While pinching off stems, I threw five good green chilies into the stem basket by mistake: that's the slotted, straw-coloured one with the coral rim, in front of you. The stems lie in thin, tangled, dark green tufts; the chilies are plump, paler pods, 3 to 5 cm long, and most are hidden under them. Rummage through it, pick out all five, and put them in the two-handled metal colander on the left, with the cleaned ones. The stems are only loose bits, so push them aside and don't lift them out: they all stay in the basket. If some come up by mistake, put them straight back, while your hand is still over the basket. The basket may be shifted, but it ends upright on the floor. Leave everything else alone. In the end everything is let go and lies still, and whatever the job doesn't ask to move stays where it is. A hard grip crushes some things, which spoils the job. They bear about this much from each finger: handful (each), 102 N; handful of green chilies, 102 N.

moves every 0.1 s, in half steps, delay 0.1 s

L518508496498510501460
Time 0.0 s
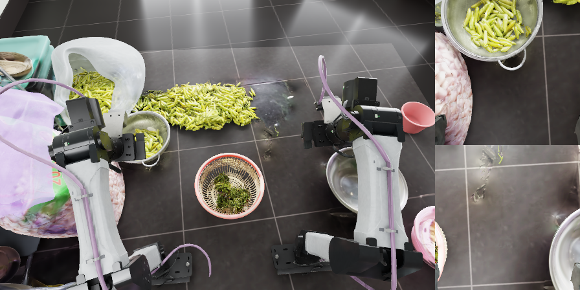C559 R571649347496589546600500509090 L435646338497587550600499508090

L534516494498520501460
L576532486495542504460
L607540479495560504469
L636544475498578505479
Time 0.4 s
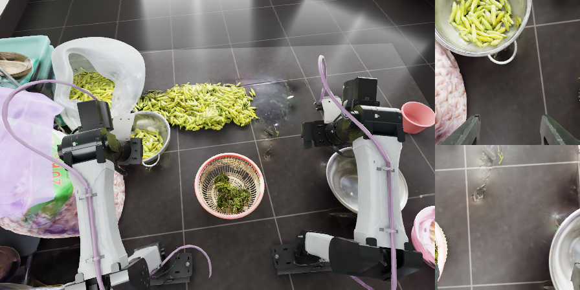C559 R571649347496589546600500509090 L441651337502589545600500495034

L644548475498584505494
L648552475498588505500
L649554477497588503500
L639550478496582501500
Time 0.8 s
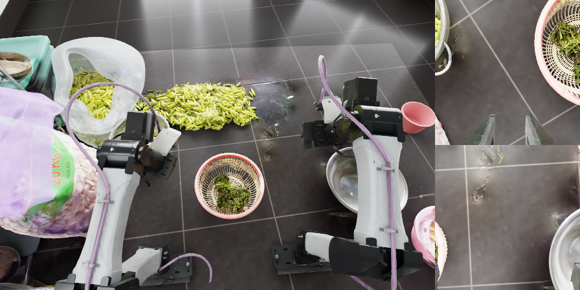C559 R571649347496589546600500509090 L465661331518592535588501452021

L630548484496578501500
L615544489496566501500
L602542489497560499500
L581532490497548499500
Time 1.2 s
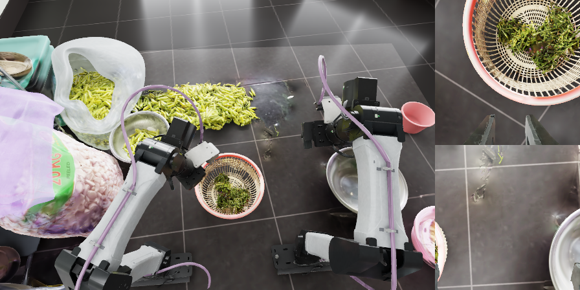C559 R571649347496589546600500509090 L485669327527594521561500421021

L569526492499540496500
L551516495499530496500
L538510495499522496500
L524506496499514496500
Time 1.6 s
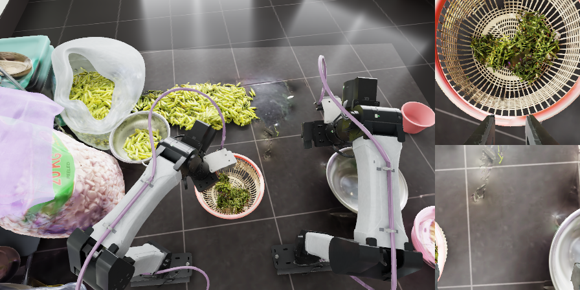C559 R571649347496589546600500509090 L495674325530594515545500411021

L516502497499510496500
L512500498499506496500
L509500497499504496500
L509500497499504496500
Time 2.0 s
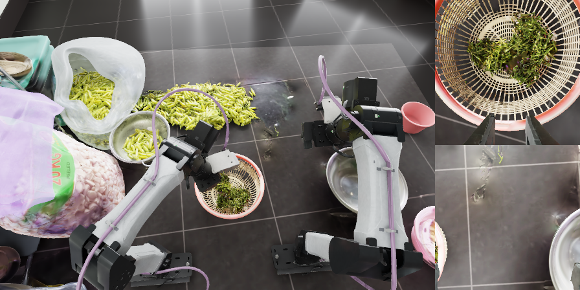C559 R571649347496589546600500509090 L496674325530594514542500409021

L509500497499504496500
L509500497
L508502497
L504500499
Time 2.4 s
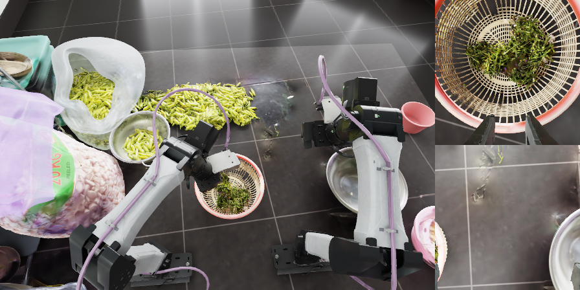C559 R571649347496589546600500509090 L497674325532594513541499409021

hold
hold
hold
L506518506498500505479
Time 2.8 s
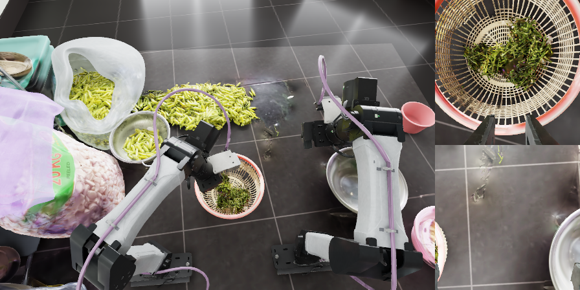C559 R571649347496589546600500509090 L497674325532594513540499408021

L512534511495500510479
L527574522492500520494
L535600534490498527500
L538616542490496533500
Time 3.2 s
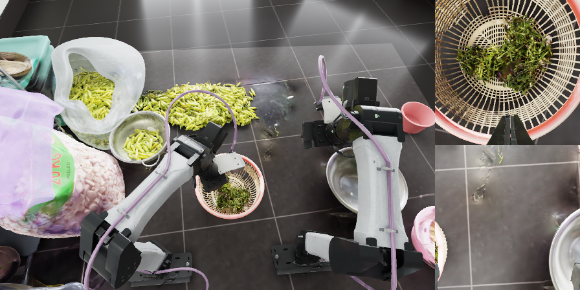C559 R571649347496589546600500509090 L501681326528596507537496407000

L536618547493494534500
L529598545498494530500
L525576546502494525500
L518558540507492514500
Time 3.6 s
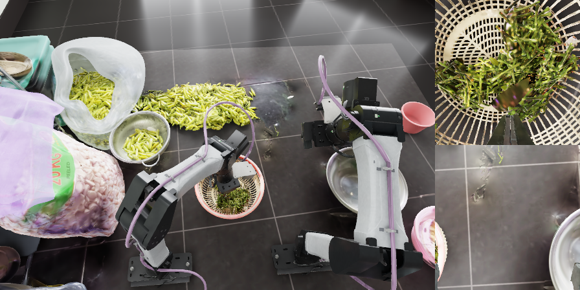C559 R571649347496589546600500509090 L507702329510599497536493407000

L509554533509492507500
L502554523508494506500
L496560512506494504500
L492552507504494505500
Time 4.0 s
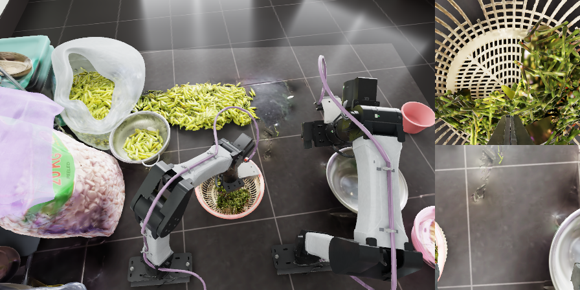C559 R571649347496589546600500509090 L510711333508600499537496407000

L491540505504494505500
L494520508504496505500
L494512506504496505500
L491510503502496506500
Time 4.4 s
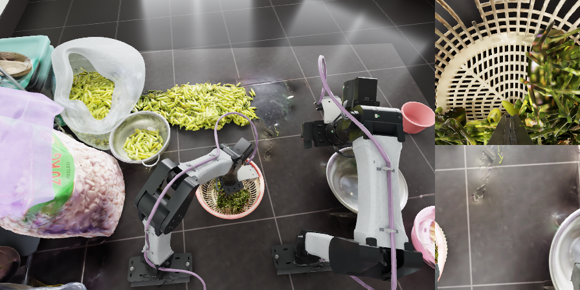C559 R571649347496589546600500509090 L510716334509600500537497407000

L488508502501496508500
L487508498499496509500
L486508496499496509500
L489506498500496506500
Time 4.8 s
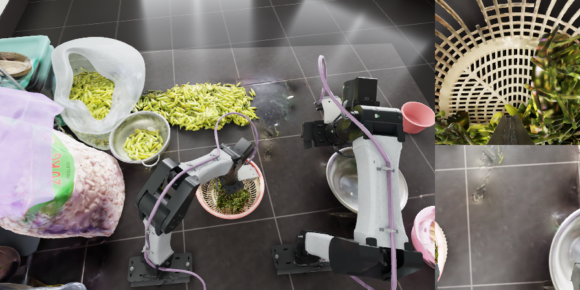C559 R571649347496589546600500509090 L510717334508600501537498407000

L491502499
L493502498
L495500498
L497500497
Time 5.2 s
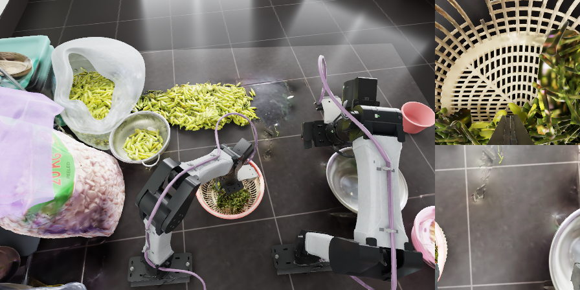C559 R571649347496589546600500509090 L509717335506600502539499408000

L497500497
hold
L501500496498500501518
L501500496498500501518
L502500495500500500531
L502502495500500500518
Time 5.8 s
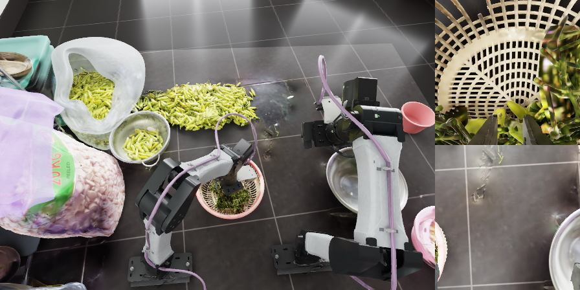C559 R571649347496589546600500509090 L509717334506600501539499408021

L502502493500484500527
L502502495501468497518
L505500496501440497527
L506498500503418497518
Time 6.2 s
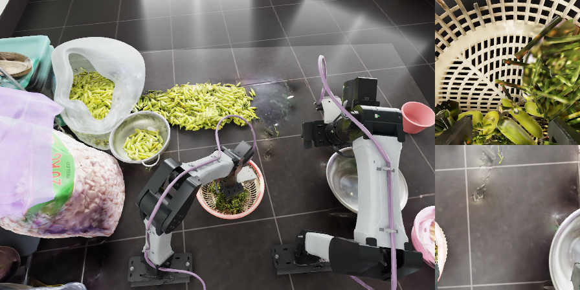C559 R571649347496589546600500509090 L508719333504600500547498412055

L508494504505402496510
L507494502503394497500
L510494503505388496500
L512494509507386495500
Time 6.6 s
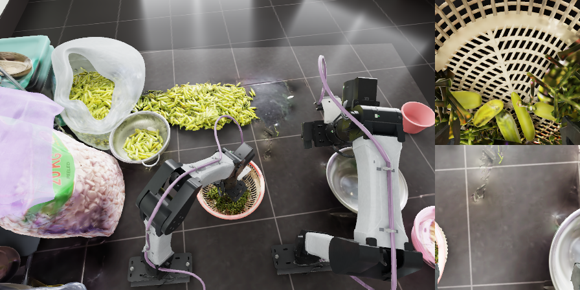C559 R571649347496589546600500509090 L507719332501600501576500435069

L515494512509386495500
L517494517511384496500
L517496524513382495500
L516496528514382497500
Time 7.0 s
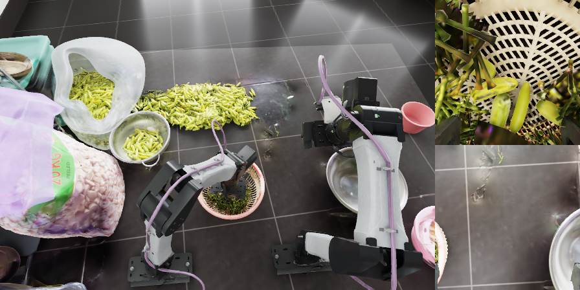C559 R571649347496589546600500509090 L507718330498600499598501482069

L512496528512382498500
L511494524510384499500
L509492518508400499500
L507492513506416500500
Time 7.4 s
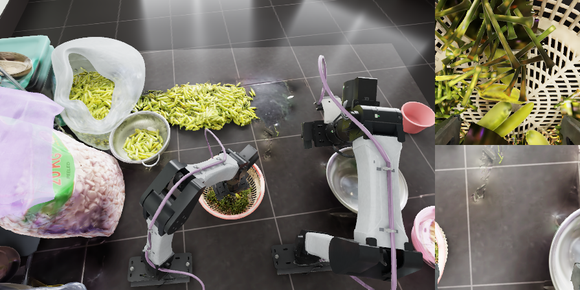C559 R571649347496589546600500509090 L508719332497600503590501543069

L505478509503444501492
L505462507503468501492
L508430504503484501495
L508406499503492501500
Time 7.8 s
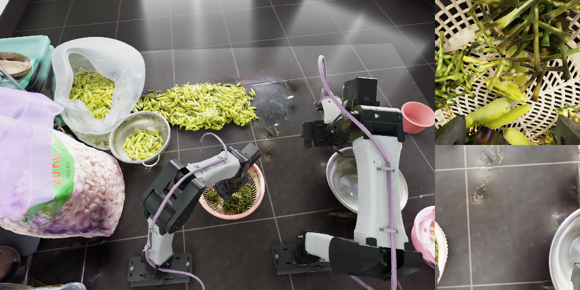C559 R571649347496589546600500509090 L508717333496600503575501566062

L510394492513510508500
L510388486525524517500
L506400481528530520462
L501412485529530522462
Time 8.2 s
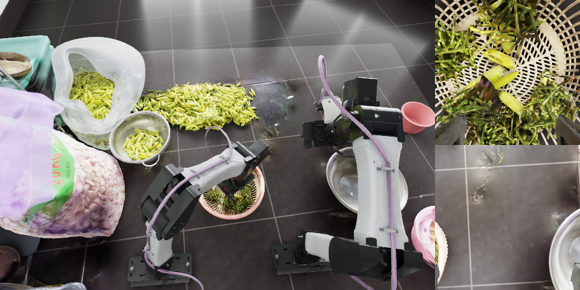C559 R571649347496589546600500509090 L512705331493599508578500562053

L490432497523522517480
L489442504520516514500
L489454510515510507500
L493460511514508504500
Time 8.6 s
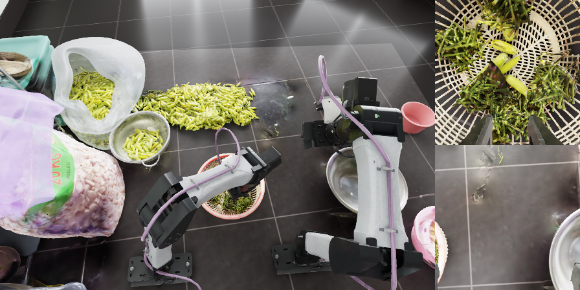C559 R571649347496589546600500509090 L513699328486598517584503554024

L496464512511506500500
L497466510510506499500
L499468509508504499500
L499468509508504497500
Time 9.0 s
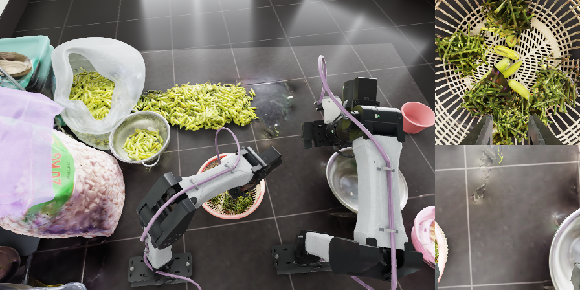C559 R571649347496589546600500509090 L512698328484597519585503553024

L501472508508504497500
L500480506506504498500
L499492504
hold
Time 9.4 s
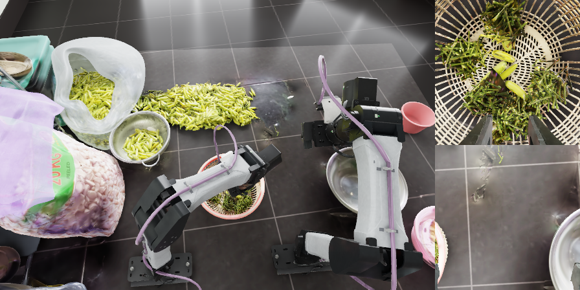C559 R571649347496589546600500509090 L512694329486596523586500552024

hold
hold
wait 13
L495520504490522497509
L487538507482546496509
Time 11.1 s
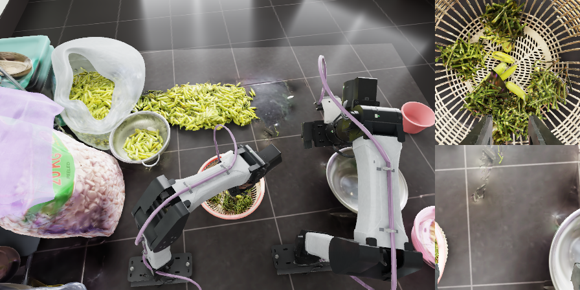C559 R571649347496589546600500509090 L512694330486596523587500550026

L480558505472570493506
L477562506467584490500
L489546504472578487500
L501532502478568485500
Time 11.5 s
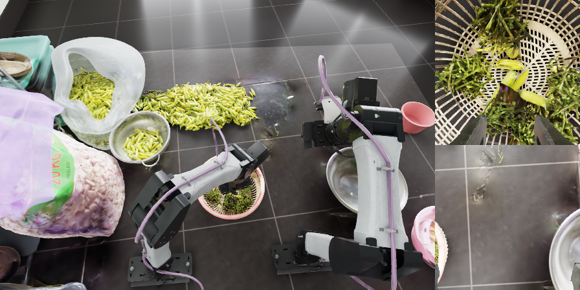C559 R571649347496589546600500509090 L507702331491599513597505525033

L509520495485548488500
L507514491490530491500
L505512490492516494500
L501512491492508496500
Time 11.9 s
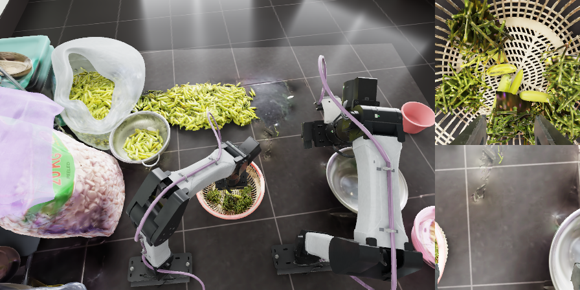C559 R571649347496589546600500509090 L508704332499600508600501502033

L499510492495504498500
L497510492
L497510492
L499506496
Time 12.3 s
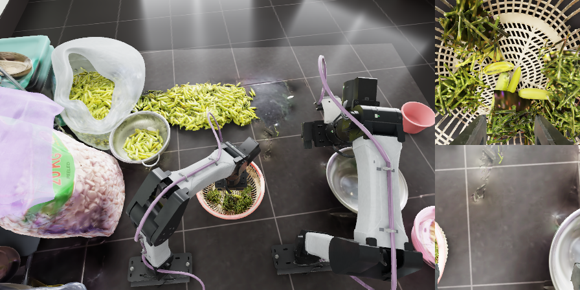C559 R571649347496589546600500509090 L508705332500600507600500500033

hold
hold
hold
L498516501
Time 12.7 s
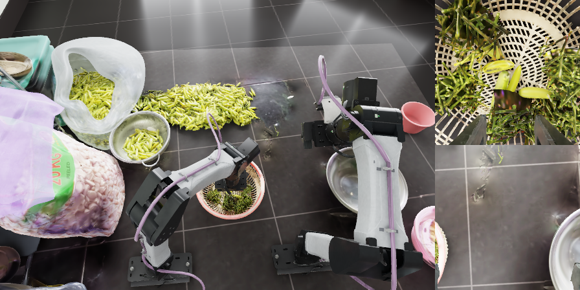C559 R571649347496589546600500509090 L508706331501600506600499500033

L496530501
L496546501
L498552505
L503548508
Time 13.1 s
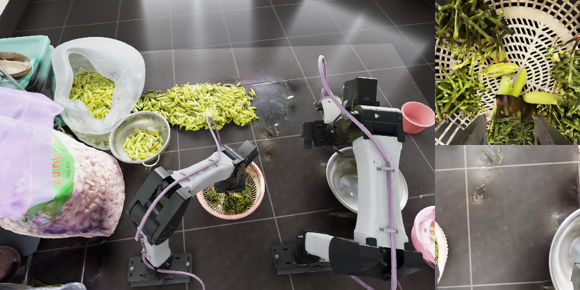C559 R571649347496589546600500509090 L507710331500600505600500500033

L505542509
L505530509
L505524507
L504514505
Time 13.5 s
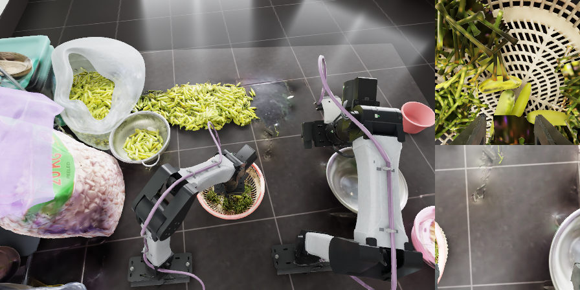C559 R571649347496589546600500509090 L507716331500600505600500500033

L503510503
L501506502
L500506500
L497506499
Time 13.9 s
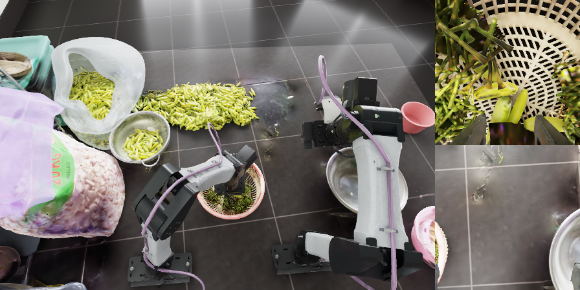C559 R571649347496589546600500509090 L508717332501600506600499500033

L497506499
L497506499
hold
hold
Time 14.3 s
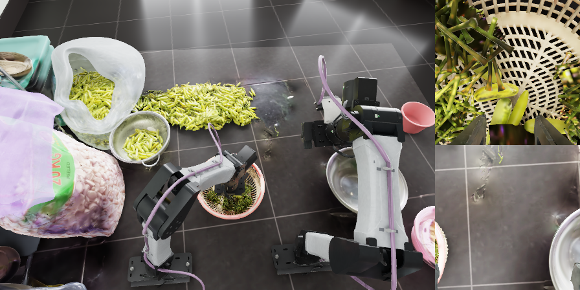C559 R571649347496589546600500509090 L508717332501600506600499500033

hold
hold
L501510502
L501520502
L499524503
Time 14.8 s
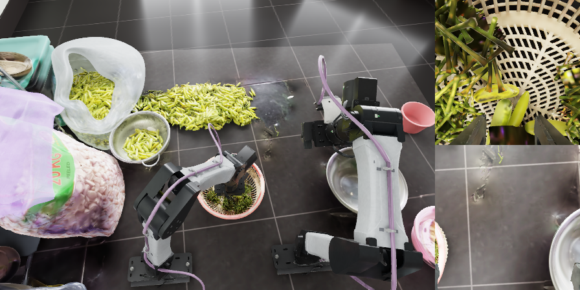C559 R571649347496589546600500509090 L508718332500600506600500500033

L499522503
L501510504
L504504505
L503500503
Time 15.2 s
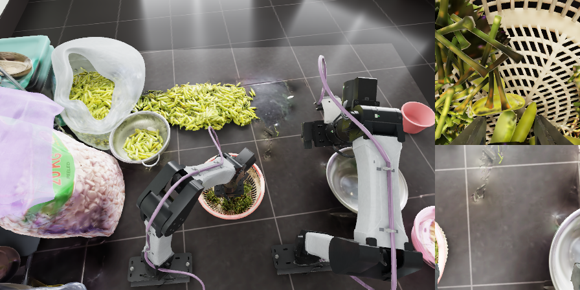C559 R571649347496589546600500509090 L507721331500600505600500500033

hold
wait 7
L503500501500500500495
L500500500500500500495
L500500500498500501492
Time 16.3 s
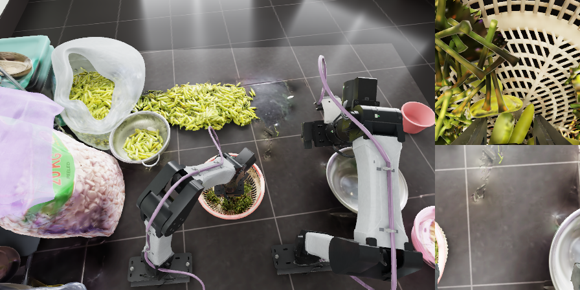C559 R571649347496589546600500509090 L507721332500600506600500500032

L499500498498500501492
L497500499499500503492
L497500499499500503492
L497500499499500503492
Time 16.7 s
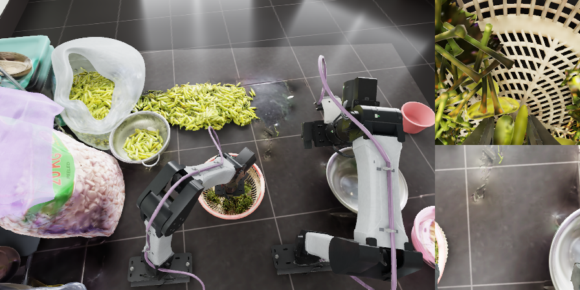C559 R571649347496589546600500509090 L508721332501600506600499500021

L497500499499500503492
L497500499499500503492
L497500499499500503493
L497500497499500503493
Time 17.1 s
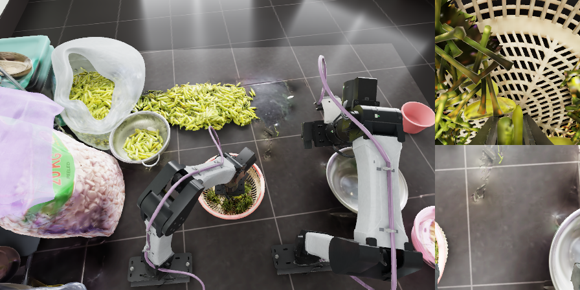C559 R571649347496589546600500509090 L508721332501600506600499500016

L497500497500500500495
L497500497500500500495
L497484497500500500506
L496468495
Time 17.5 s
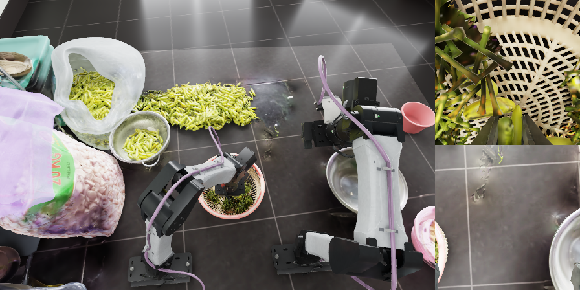C559 R571649347496589546600500509090 L508721332501600506600499500015

L495434493
L501400497
L505368507515500495500
L504350511527500493500
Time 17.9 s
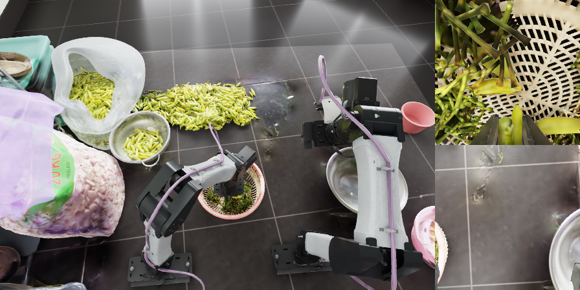C559 R571649347496589546600500509090 L506718330497600502600503500015

L489362510530500494500
L480380509530500496500
L471410514527498497500
L469430520527498497500
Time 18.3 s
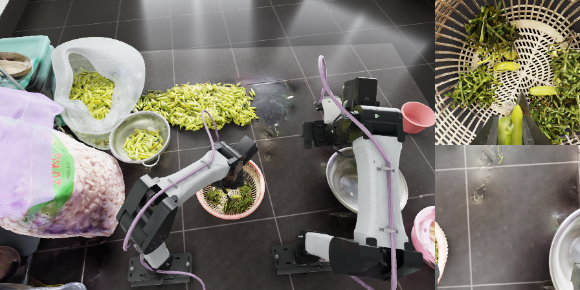C559 R571649347496589546600500509090 L504698332499599514600502499015

L474448522524500496500
L478460521521500495500
L484472516515500495500
L494478513513500493500
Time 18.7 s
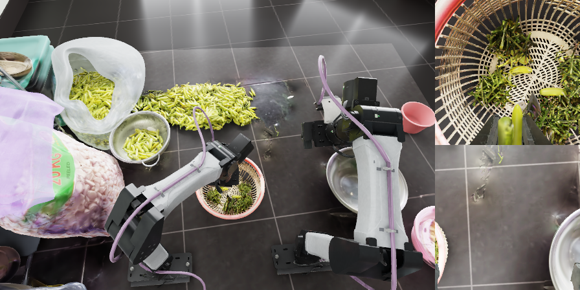C559 R571649347496589546600500509090 L500693333497598521600503500015

L501480510510500492500
L503480509510500492500
L503478509510500492500
L503478509510500492500
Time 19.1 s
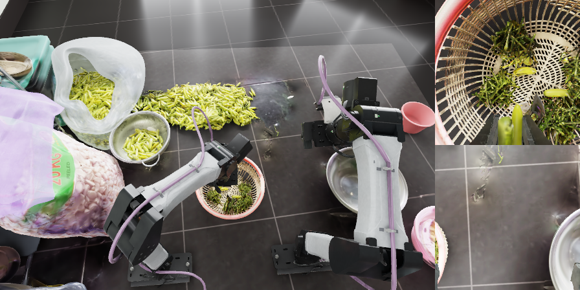C559 R571649347496589546600500509090 L499693333497598521600504499015

L503480509510500492500
L503486508509500495500
L502494506
L503500503
